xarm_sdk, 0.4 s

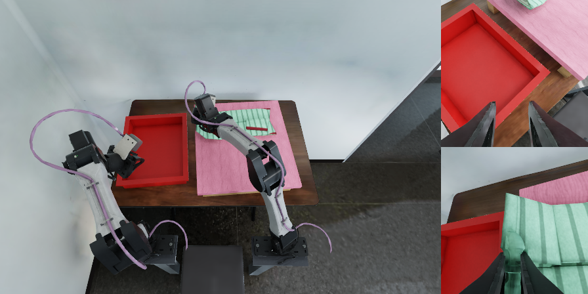R 510 78 187, 70 32 -64, 7 -92 -39, 12. L 239 272 272, 55 -43 -72, -61 -79 1, 30. Camera -169 -3 1009, 53 -1 -85, 1 -100 2
right.set_servo_cartesian([509.6, 77.7, 187.0, -148.7, -41.7, -17.6])
right.set_gripper_position(109)
left.set_servo_cartesian([238.6, 271.5, 272.4, 179.0, -44.3, -36.9])
left.set_gripper_position(282)

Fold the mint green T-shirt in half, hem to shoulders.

right.set_servo_cartesian([511.9, 39.3, 265.2, -121.3, -29.9, -33.2])
right.set_gripper_position(0)
left.set_servo_cartesian([238.6, 271.4, 272.5, 178.9, -44.4, -36.9])
